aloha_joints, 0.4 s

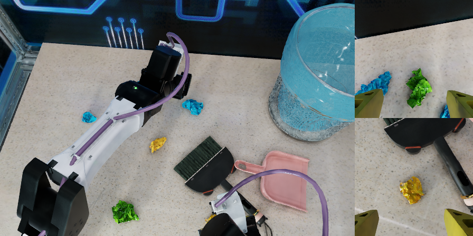R joints 50 80 50 -35 15 26, 236 -92 97, 45 15 -88, 34 -94 2, 62. L joints -24 144 128 -25 -9 -9, 618 58 105, 74 -15 -66, -20 -98 -1, 60. Camera 167 7 759, 44 3 -90, 9 -100 1
[-0.414, 2.519, 2.232, -0.436, -0.163, -0.154, 0.64, 0.865, 1.396, 0.866, -0.604, 0.262, 0.452, 0.67]

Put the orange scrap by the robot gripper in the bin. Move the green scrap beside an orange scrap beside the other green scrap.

[-0.394, 2.639, 2.299, -0.368, -0.098, -0.095, 0.63, 0.795, 1.481, 0.762, -0.376, 0.168, 0.263, 0.68]
